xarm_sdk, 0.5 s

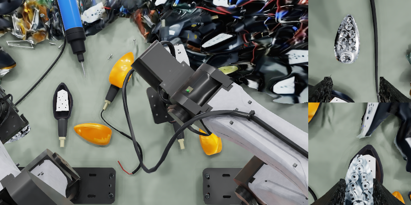R 161 -23 64, 19 13 -97, 27 -96 -8, 32. L 128 286 62, 7 -1 -100, 77 63 5, 52. Camera -10 2 882, 20 1 -98, 0 -100 -1
right.set_servo_cartesian([161.4, -22.7, 64.3, -175.6, -12.5, 14.5])
right.set_gripper_position(287)
left.set_servo_cartesian([128.0, 286.4, 61.8, 177.2, 3.0, 129.1])
left.set_gripper_position(469)

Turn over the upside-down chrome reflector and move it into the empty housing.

right.set_servo_cartesian([169.1, -29.5, 57.1, -179.0, -14.8, 15.6])
right.set_gripper_position(191)
left.set_servo_cartesian([112.8, 286.7, 54.8, 180.5, 0.1, 130.0])
left.set_gripper_position(475)
